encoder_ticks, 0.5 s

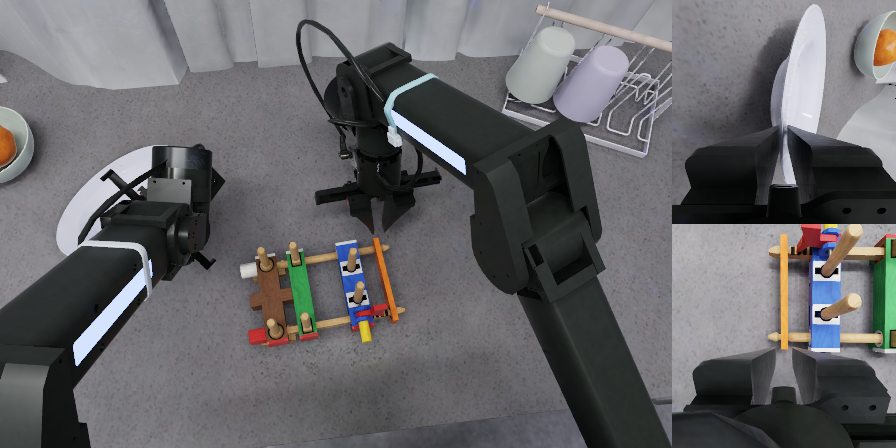R joints 14 152 126 -82 -7 18, 402 -136 77, -36 5 -93, 9 100 1, 15. L joints -17 126 83 -18 -32 43, 491 172 107, 52 36 -78, 64 44 63, 6. Camera 157 6 756, 36 -11 -92, -29 -96 1
2203,3777,3479,1121,1971,2248,15,1849,3480,2991,1838,1688,2532,6

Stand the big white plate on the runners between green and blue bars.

2203,3777,3479,1121,1971,2248,14,1849,3430,3128,1527,1809,2469,0
